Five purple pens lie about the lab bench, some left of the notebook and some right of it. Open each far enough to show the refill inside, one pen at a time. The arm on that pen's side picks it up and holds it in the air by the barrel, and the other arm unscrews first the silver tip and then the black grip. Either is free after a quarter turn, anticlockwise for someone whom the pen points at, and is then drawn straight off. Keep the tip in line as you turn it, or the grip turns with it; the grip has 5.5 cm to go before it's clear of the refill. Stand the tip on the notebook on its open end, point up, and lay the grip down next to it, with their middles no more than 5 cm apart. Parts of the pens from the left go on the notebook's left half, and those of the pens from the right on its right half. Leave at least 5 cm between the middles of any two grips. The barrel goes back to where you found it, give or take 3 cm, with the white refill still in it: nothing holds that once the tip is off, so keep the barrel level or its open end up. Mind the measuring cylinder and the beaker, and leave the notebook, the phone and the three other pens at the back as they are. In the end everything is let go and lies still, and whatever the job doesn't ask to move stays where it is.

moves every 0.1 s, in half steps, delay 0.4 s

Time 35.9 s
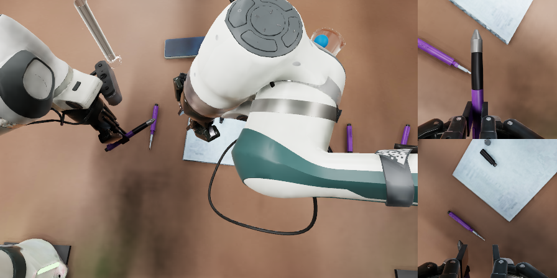C571 R488635308473595515549527417032e611542250 L447666308539590479536464414014e394522244

L539496506503522467490
L538496507506520466490
L539494506508520466490
L538494507508520466490
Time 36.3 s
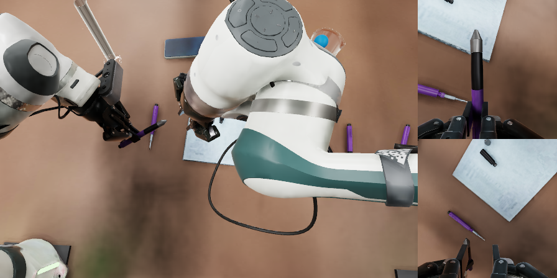C571 R488635308473595515549527417032e611542250 L455665309553580472511460409014e398524251

L538494507510520465490
L539494506510518465490
L539494506510516465490
L539494506511514463490
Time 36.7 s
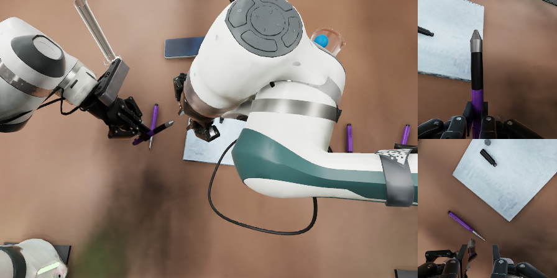C571 R488635308473595515549527417032e611542250 L462665310566567465487465407014e402527259

L540494508511514463490
L534494506509512467490
L532494507510508472490
L524494504507506477490
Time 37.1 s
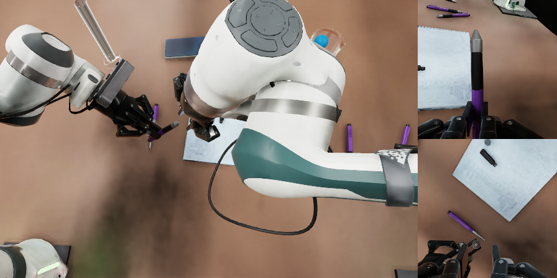C571 R488635308473595515549527417032e611542250 L470664310575552460467477408014e405532267

L514496502504502486490
L513494505503502493490
L514494504503502493490
L516496503504502491490
